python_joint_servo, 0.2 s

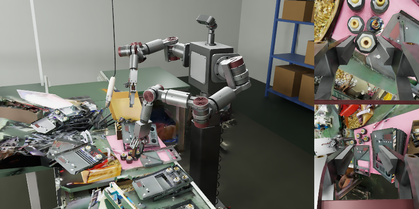R joints -11 86 46 -54 62 78 64, 487 69 254, 23 55 -80, -9 -81 -58, 48. L joints 20 59 -23 -68 -73 78 15, 529 309 62, 14 -19 -97, -89 -44 -4, 37. Camera 938 1738 880, -32 -88 -34, -94 34 0
right.servo_j([-0.193, 1.503, 0.797, -0.951, 1.090, 1.353, 1.113])
right.gripper.move(0.048)
left.servo_j([0.350, 1.028, -0.407, -1.192, -1.277, 1.360, 0.261])
left.gripper.move(0.037)

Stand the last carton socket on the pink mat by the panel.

right.servo_j([-0.193, 1.507, 0.799, -0.934, 1.087, 1.350, 1.106])
left.servo_j([0.351, 1.027, -0.410, -1.184, -1.284, 1.358, 0.269])
left.gripper.move(0.000)
